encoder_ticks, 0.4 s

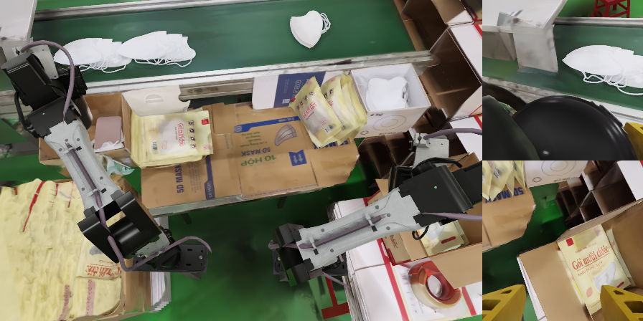R joints -70 63 90 -88 -23 -57, 131 -367 333, 53 -29 -79, -18 -96 23, 52. L joints 38 84 86 -29 6 12, 365 459 347, 76 46 -46, 45 -88 -15, 83. Camera -117 -5 967, 41 1 -91, 2 -100 0
1255,2764,3075,1051,1785,1401,52,2476,3003,3022,1713,2112,2188,83

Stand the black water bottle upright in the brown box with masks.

1255,2764,3075,1051,1785,1401,52,2482,3013,3063,1727,2099,2189,42
